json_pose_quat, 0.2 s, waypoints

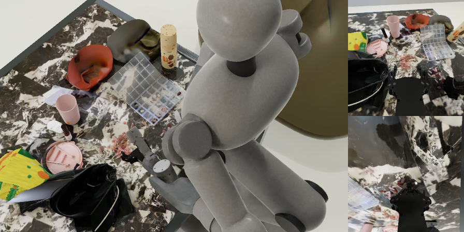R 156 28 7, 0 0 -100, -90 44 0, 0. L 250 220 152, 79 -14 -60, -16 -99 1, 69. Camera -303 614 1665, 31 -35 -89, -75 -67 0
{"right": {"position": [0.156, 0.028, 0.007], "rotation": [0.002, -0.529, 0.849, 0.002], "gripper": 0.000}, "left": {"position": [0.250, 0.220, 0.152], "rotation": [0.042, 0.891, -0.067, 0.446], "gripper": 0.069}}

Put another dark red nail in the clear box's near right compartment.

{"right": {"position": [0.148, 0.031, 0.007]}}
